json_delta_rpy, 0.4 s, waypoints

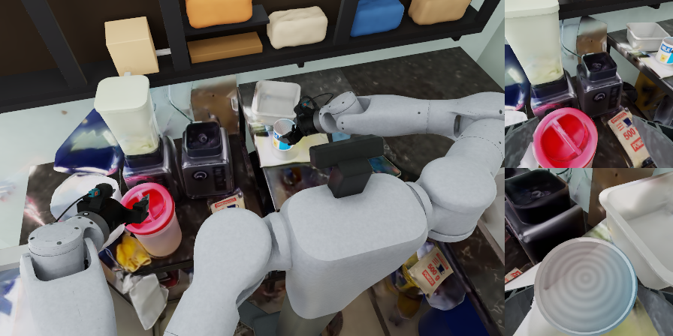R 488 -75 318, 53 47 -71, 67 -74 0, 82. L 259 395 470, 76 -34 -56, -41 -91 -1, 83. Camera -216 222 1168, 56 -15 -81, -25 -97 0

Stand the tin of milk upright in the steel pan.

{"right": {"position": {"x": 3.4, "y": 5.3, "z": -6.7}, "rotation": {"roll": 0.0, "pitch": 0.0, "yaw": 0.5}, "grip": 0.73}}
